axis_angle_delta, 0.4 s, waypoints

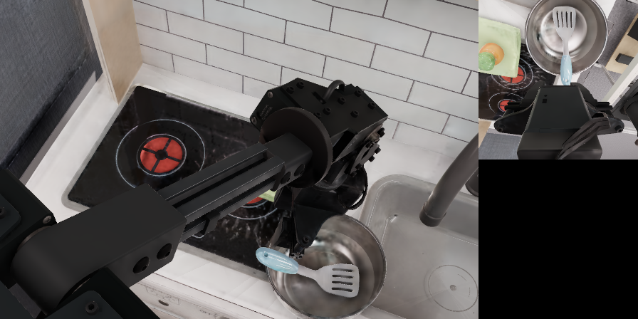R 257 -62 112, -10 22 -97, -95 -31 2, 32. Camera 6 -123 602, 50 22 -84, 40 -92 0

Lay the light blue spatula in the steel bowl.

position: 0.5 4.5 3.6; rotation: -0.89 -0.39 0.22 13.4; gripper: 4.0
